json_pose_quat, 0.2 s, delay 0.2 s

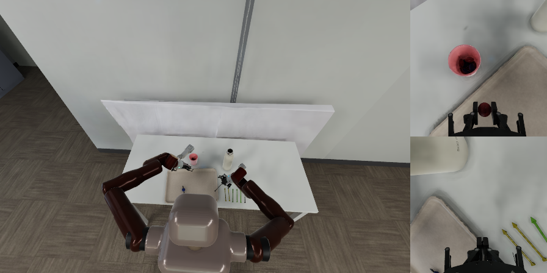R 434 -135 55, 24 27 -93, -60 -72 -36, 3. L 515 120 109, 40 -30 -86, -60 -80 0, 23. Camera -118 -35 1232, 63 4 -77, 7 -100 1
{"right": {"position": [0.434, -0.135, 0.055], "rotation": [0.169, -0.925, 0.334, -0.066], "gripper": 0.003}, "left": {"position": [0.515, 0.120, 0.109], "rotation": [0.084, 0.916, -0.305, 0.247], "gripper": 0.023}}

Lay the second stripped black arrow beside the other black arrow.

{"right": {"position": [0.427, -0.184, 0.054], "rotation": [0.165, -0.949, 0.261, -0.060], "gripper": 0.000}, "left": {"position": [0.546, 0.111, 0.116], "rotation": [0.070, 0.931, -0.256, 0.250], "gripper": 0.010}}
